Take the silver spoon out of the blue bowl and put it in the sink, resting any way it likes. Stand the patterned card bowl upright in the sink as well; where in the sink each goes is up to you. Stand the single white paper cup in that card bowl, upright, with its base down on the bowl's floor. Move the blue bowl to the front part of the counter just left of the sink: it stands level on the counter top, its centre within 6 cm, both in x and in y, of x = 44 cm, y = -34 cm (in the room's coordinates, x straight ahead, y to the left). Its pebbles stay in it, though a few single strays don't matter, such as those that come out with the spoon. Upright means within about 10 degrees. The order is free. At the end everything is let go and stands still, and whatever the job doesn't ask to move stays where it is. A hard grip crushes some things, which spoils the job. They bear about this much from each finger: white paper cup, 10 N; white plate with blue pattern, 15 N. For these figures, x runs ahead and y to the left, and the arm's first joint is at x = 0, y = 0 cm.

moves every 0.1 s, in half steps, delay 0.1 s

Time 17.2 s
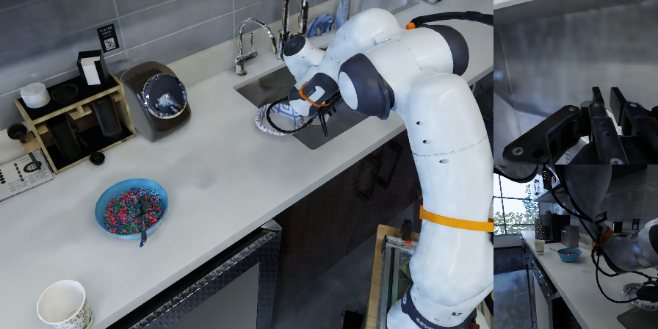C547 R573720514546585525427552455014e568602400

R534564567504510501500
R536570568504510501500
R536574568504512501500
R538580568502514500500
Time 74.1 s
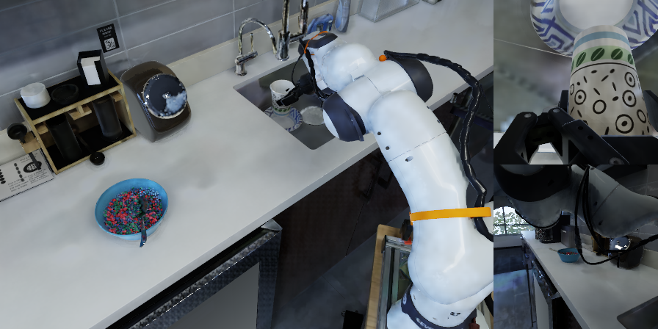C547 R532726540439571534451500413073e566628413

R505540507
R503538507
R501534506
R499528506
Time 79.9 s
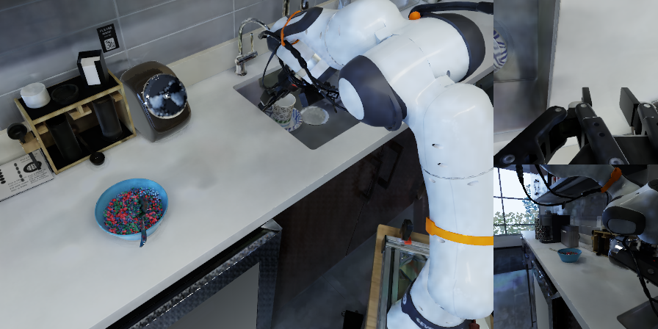C547 R512696491449585515434473429034e562586378

R479482415487510496500
R479482413485510495500
R474480406483512493500
R486482422487510494500
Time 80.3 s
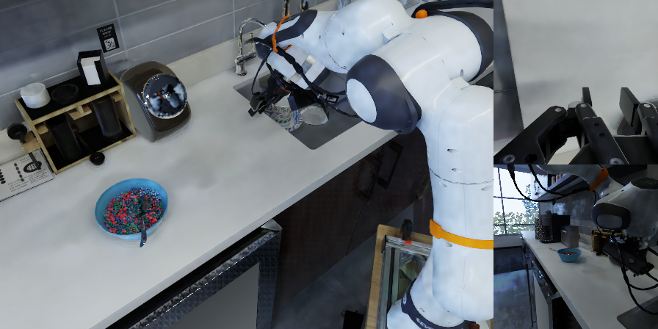C547 R505694481450586512432470433034e563582373

R482482419487510496500
R481484415487512496500
R476482408485512495500
R486486422487510494500
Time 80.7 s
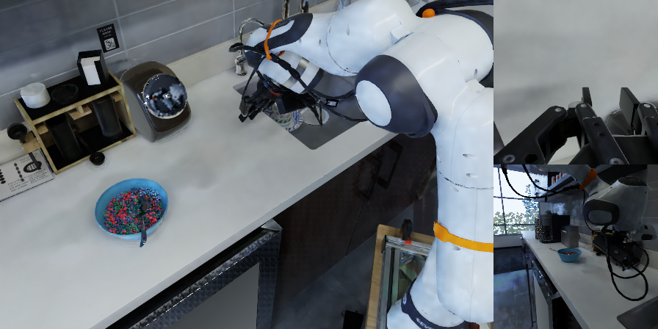C547 R498691472452587508429467437034e565580369

R484484420487510496500
R483484418485512495500
R478482411485512495500
R487486426489510494500
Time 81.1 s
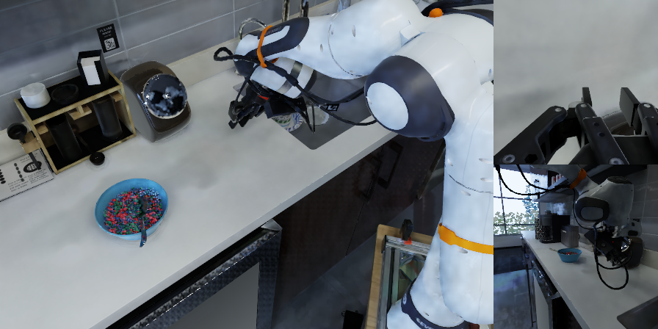C547 R491689462453588505427464442034e566577365

R485486424487510494500
R482486419487510494500
R475484412485512495500
R485488426487510496500
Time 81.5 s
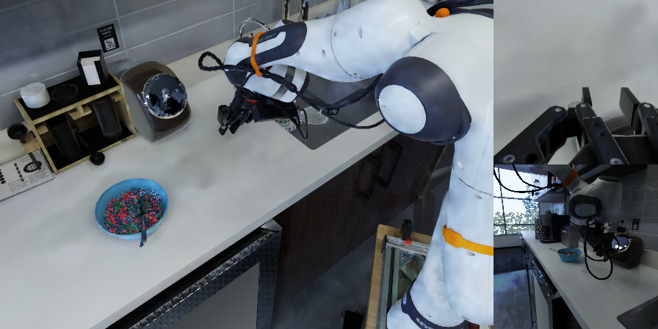C547 R485687452455589501425462446034e568576362

R483488424487510496500
R482488421485510495500
R474486410485510495500
R481488423487508496500
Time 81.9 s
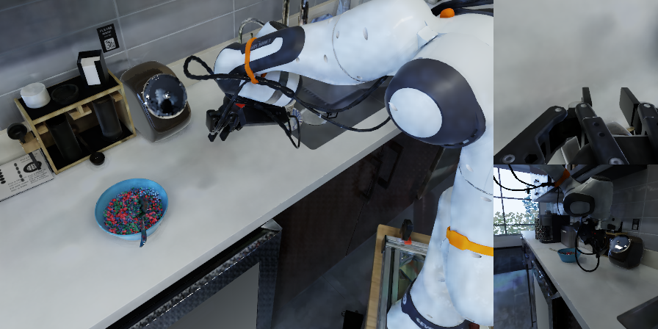C547 R478685444455589498422460451034e569575359

R480488419485508495500
R480488419485510493500
R474486410483510493500
R484490422485508493500
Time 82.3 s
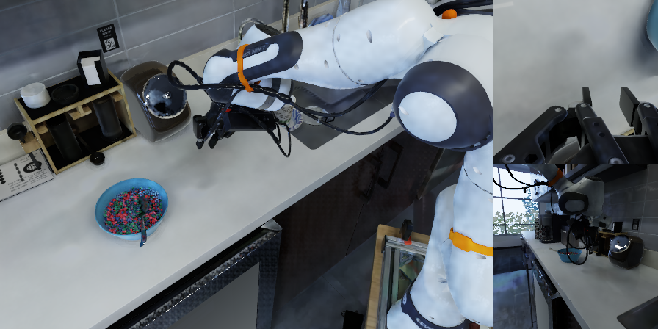C547 R471683434456590495420459456034e570574357

R482490419483508495500
R483492418483508493500
R476490410481510492500
R485492426485508493500
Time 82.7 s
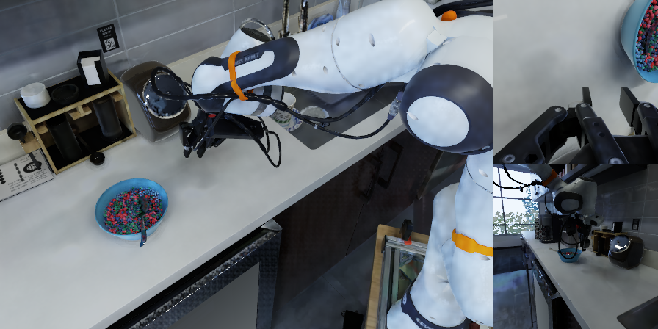C547 R465681424456590491419457461034e570573355

R480506429485506493500
R481516438485506493500
R478524441485506493500
R475528447487508494500
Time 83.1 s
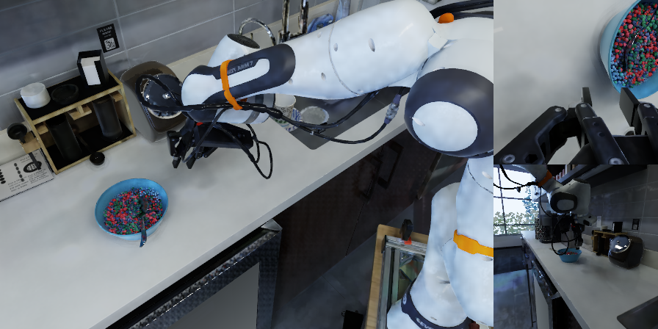C547 R460681416457589488418456464034e569574354

R481528460489506494500
R485530473491506494500
R487530483495506495500
R490530488495506495500
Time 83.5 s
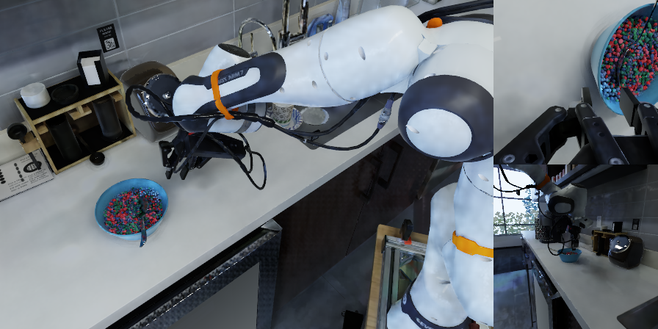C547 R457685411458589486417455466034e566574353

R490528488497504495500
R490526490496504497500
R490524490
R491524492
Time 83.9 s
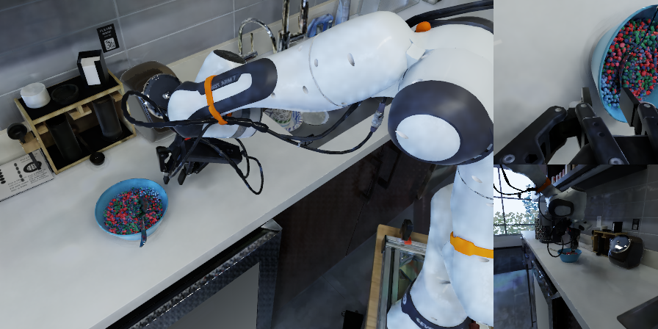C547 R455688410458590485416456468034e564576353

R493522493
R497516495
R498512498
R500508498
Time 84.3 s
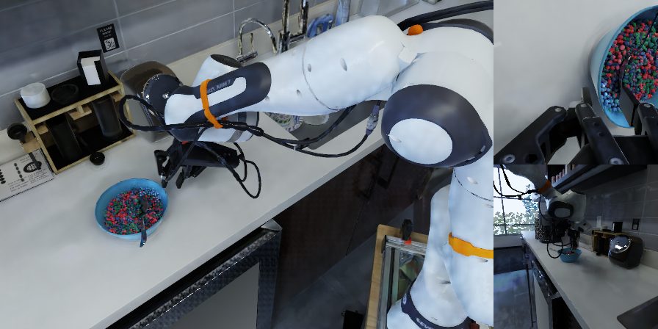C547 R454689409459590484416456468034e562576353

R502508498
R502508498
R502508498
R502506498
R502504498
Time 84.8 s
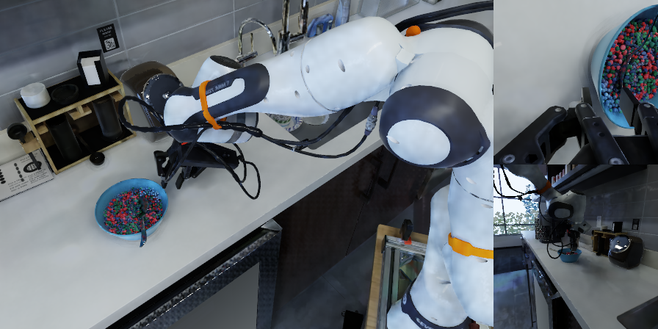C547 R454690409459590485416456468034e562577353

hold
hold
R504500501
R504500501
hold
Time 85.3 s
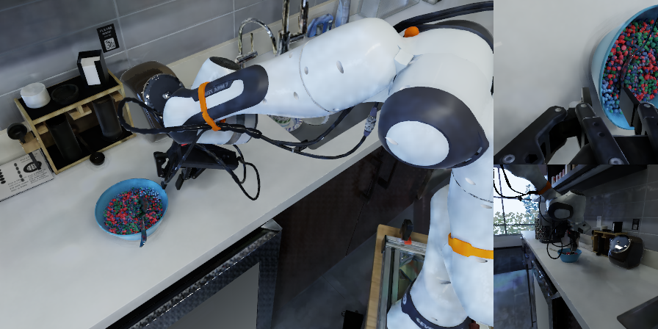C547 R454690409459590485416456468034e561577353

hold
hold
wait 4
R491516492
R482530489
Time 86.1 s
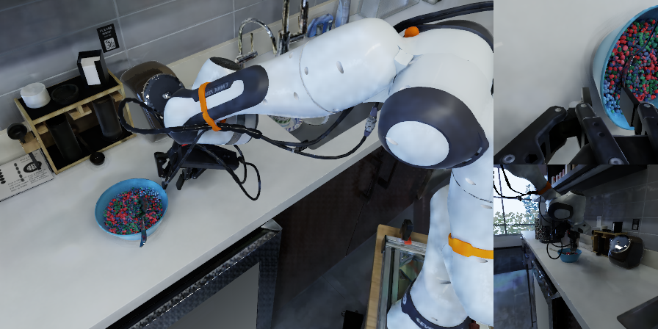C547 R454691409459590485416456469034e561577353

R480536488
R477540490
R477538494
R476532496
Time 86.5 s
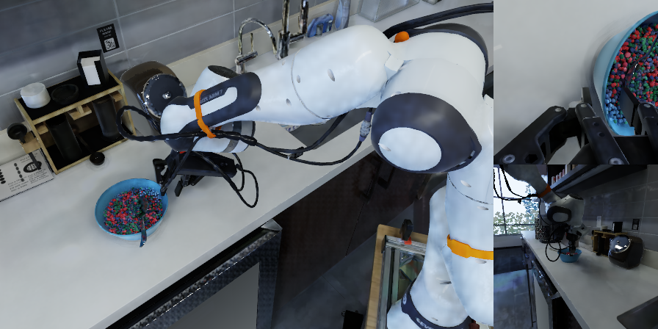C547 R453696406459590484415456470034e558578352

R476526500
R475522502
R475520504
R475518504
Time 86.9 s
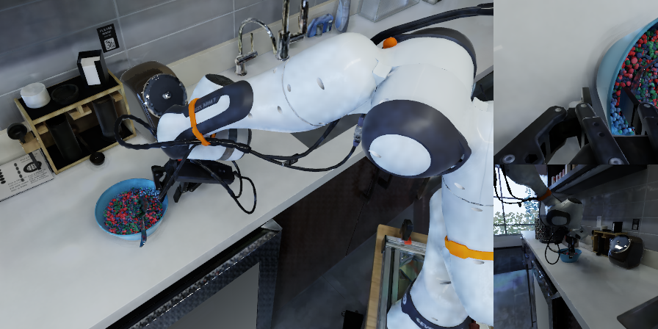C547 R452699405459590485415456470034e556580352

R475520504
R477516504
R481512505
R483508505
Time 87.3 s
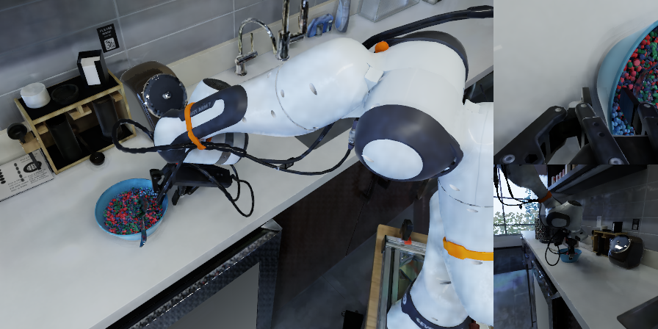C547 R450701405459590485415457470034e554581352

R485504505
R485502505
R485502505
R487502506
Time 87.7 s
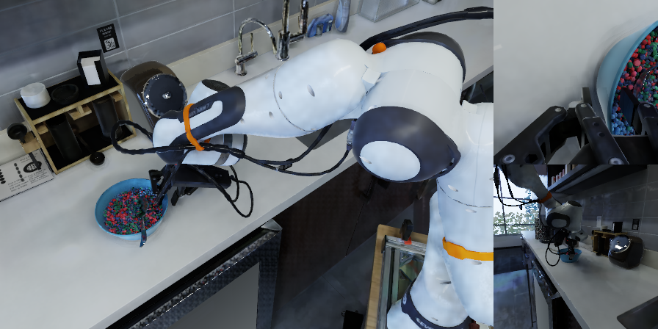C547 R449702405459590485415456469034e553581352

R491504504
R497504504
R500502502
hold
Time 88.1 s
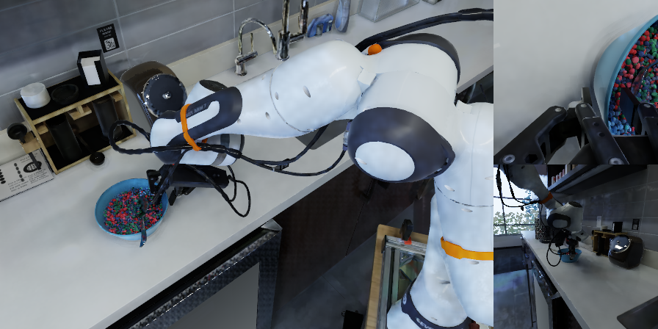C547 R448702406459590485416456469034e552582353

hold
hold
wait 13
R500498498500500500466
R500498498500500500466
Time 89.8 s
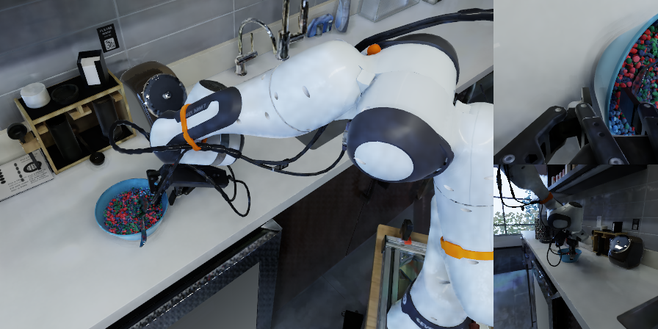C547 R448702406459590485416456469031e552582353

R502498498500500500470
R502498498500500500479
R502498498500500500489
hold
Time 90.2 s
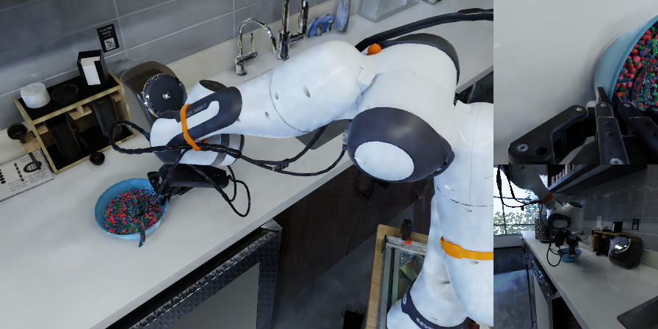C547 R448702406459590485416456469004e552582353

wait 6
R500490500
R500482500
R500462500
R500442500
R500426500
